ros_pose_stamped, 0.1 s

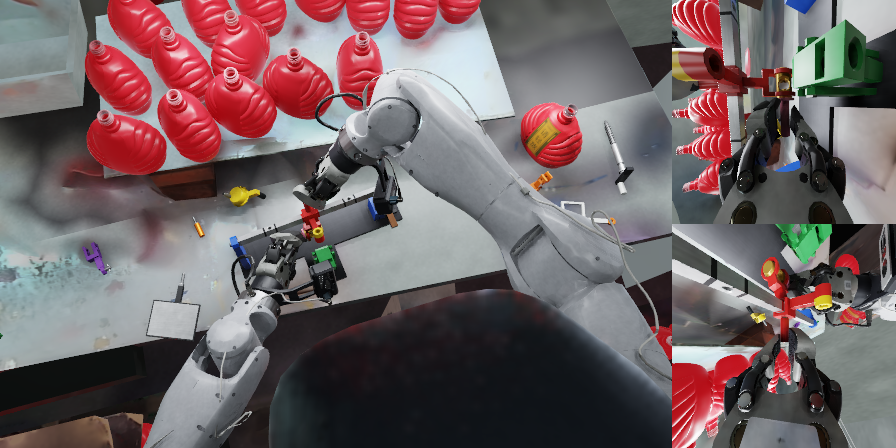R 507 -4 167, -11 61 -79, -81 41 43, 11. L 468 37 72, 76 -53 -39, -48 -4 -88, 12. Camera 163 35 1042, 31 -8 -95, -26 -97 0
right_pose: {position: {x: 0.5070, y: -0.0039, z: 0.1669}, orientation: {x: -0.446, y: 0.833, z: 0.312, w: 0.099}}
right_gripper: {position: 0.0105}
left_pose: {position: {x: 0.4681, y: 0.0371, z: 0.0716}, orientation: {x: -0.495, y: 0.669, z: -0.525, w: 0.178}}
left_gripper: {position: 0.0125}

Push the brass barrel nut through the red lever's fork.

right_pose: {position: {x: 0.5068, y: -0.0038, z: 0.1668}, orientation: {x: -0.446, y: 0.833, z: 0.311, w: 0.099}}
right_gripper: {position: 0.0000}
left_pose: {position: {x: 0.4673, y: 0.0335, z: 0.0734}, orientation: {x: -0.495, y: 0.670, z: -0.524, w: 0.178}}
left_gripper: {position: 0.0000}
